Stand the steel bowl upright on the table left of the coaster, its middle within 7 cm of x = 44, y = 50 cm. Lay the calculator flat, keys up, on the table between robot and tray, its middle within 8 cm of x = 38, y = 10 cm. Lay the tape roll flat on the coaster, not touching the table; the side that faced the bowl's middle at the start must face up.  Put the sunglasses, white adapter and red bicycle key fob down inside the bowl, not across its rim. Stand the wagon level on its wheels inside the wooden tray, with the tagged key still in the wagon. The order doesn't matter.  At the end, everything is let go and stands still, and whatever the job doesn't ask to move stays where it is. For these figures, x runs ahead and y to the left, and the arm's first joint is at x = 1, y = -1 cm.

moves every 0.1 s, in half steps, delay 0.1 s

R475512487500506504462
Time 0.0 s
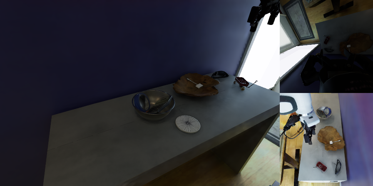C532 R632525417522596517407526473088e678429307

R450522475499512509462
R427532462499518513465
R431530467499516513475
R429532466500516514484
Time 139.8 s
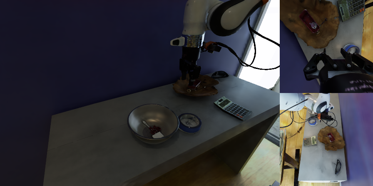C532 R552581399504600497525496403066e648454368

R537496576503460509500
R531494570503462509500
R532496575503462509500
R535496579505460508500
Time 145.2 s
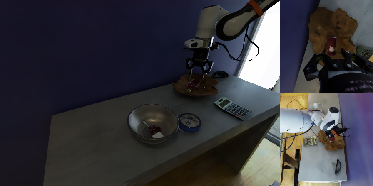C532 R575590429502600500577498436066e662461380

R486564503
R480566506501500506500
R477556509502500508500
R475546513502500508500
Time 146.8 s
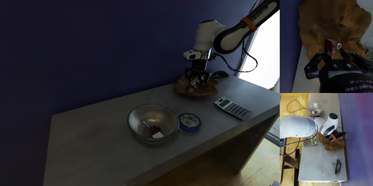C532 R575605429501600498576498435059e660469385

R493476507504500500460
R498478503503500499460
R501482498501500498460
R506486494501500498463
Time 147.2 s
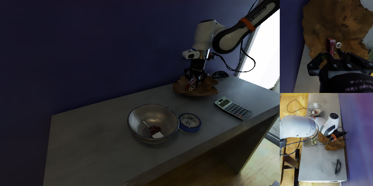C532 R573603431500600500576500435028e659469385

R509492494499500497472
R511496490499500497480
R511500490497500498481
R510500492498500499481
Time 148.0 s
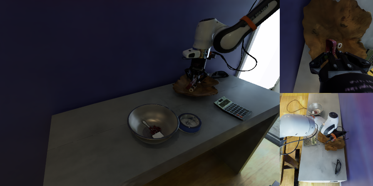C532 R574602430500600500577500436019e660467384

R501490498
R499482497
R503484492
R508488488
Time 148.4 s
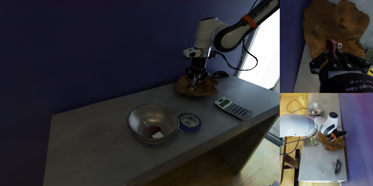C532 R574600430500600501576500435019e660467384

R511496486
R508504488
R503512492
R496512495
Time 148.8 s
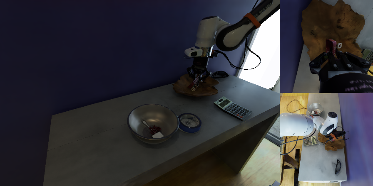C532 R576600428501600500576499436019e661465383

R494512498
R492510502
R491510503
R491510506501500503540
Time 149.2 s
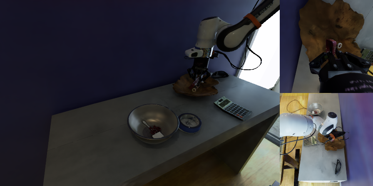C532 R577600428502600500576498436019e661465383

R491510506501500503540
R491510506501500503540
R491510506501500503538
R491510506501500503529
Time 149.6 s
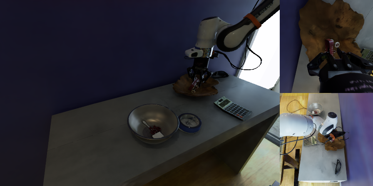C532 R577600428502600500576499436045e661465383

R491508503501500503520
R491508503501500503512
R492506502
R493504503
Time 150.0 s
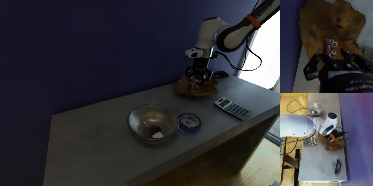C532 R576601428500600500576500435066e661466383

R495502504
R497500505
hold
hold
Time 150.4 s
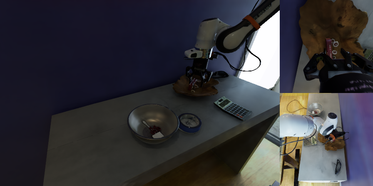C532 R575602428500600500576500435066e661466384

hold
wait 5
R498496503502498501500
R496490509506494502500
R492486512509492504500
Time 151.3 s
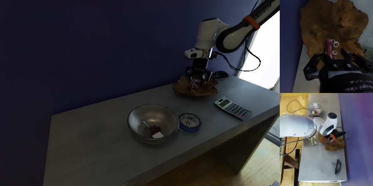C532 R575602429500600501577500436066e661466384

R490482515510490506500
R490480515510490506500
R493478515510488506500
R500480512509490504500
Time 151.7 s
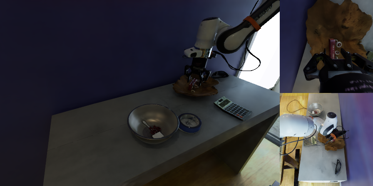C532 R573600431497600505579506439066e661466384

R505482508506494502500
R509484504504496500467
R509486501503496499467
R509486501502496501471
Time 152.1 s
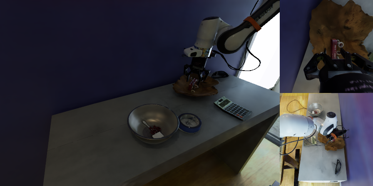C532 R572600432496600507580508441054e661466383

R510486499502496501480
R510488499502496501490
R510492495
R509496494
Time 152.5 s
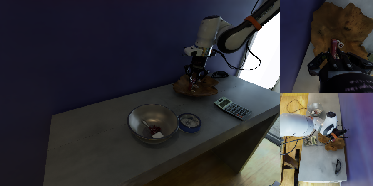C532 R572598433495600508581509442033e661465383

R507498493
R503500495
hold
hold
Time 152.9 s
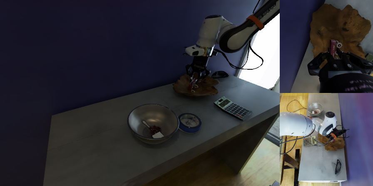C532 R574598432495600509581509443033e661464382

R497500498
R497500498
R496500500500500500492
R496500500500500500492
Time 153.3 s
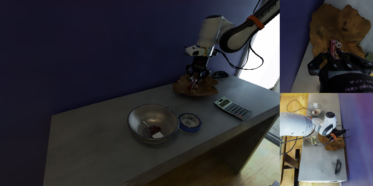C532 R574598432495600508581509442032e662464382

R496500500500500500494
R496500500
R496500500
R496500500
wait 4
R499502502500500500474
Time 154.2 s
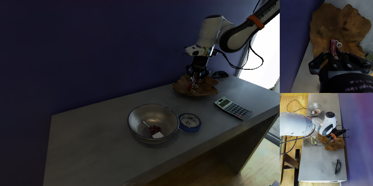C532 R573598432495600508581509442025e662464382

R499502502500500500474
R499502502500500500477
R499502502500500500479
R499502502500500500479
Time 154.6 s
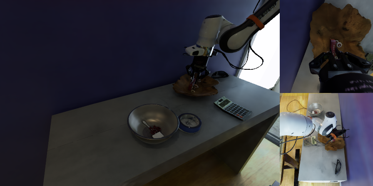C532 R573598432495600508581509442021e662464382

R499502502500500500479
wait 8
R500494500500502507490
R499488497500504514490
R503478495508508522490
R511470490512512526490
R520464484517522525490
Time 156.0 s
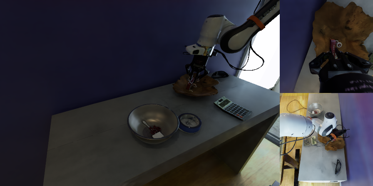C532 R570597433486599510579517441021e662463382

R529458481523532524490
R535462479523540520490
R535466479525544516490
R529468481524548515490
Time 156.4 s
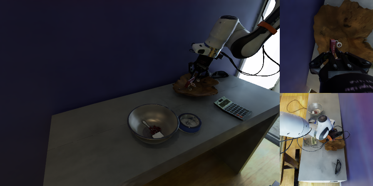C532 R572595433477595523565533432021e660459378

R522468484524550515490
R519468486522544514490
R518468490520538513490
R518470495522538514490
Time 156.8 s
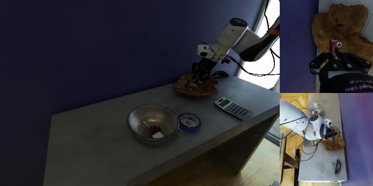C532 R573594431478590537549544424021e652454371

R519472503527536517490
R521476509534534517490
R519476507539530518490
R515476503540524519490
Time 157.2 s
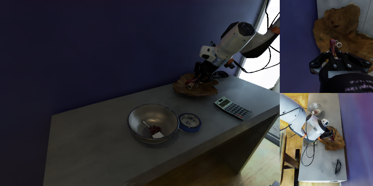C532 R575593431478583551535555424021e649453368

R513474494540516519490
R515472491540510519490
R518470490540504519490
R520470491540500519490
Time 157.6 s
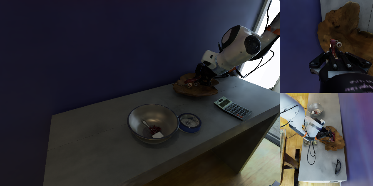C532 R575593432476568569524573436021e647452366

R520470491539494518490
R516470489536490518490
R514480490530490517490
R510490488526492515490
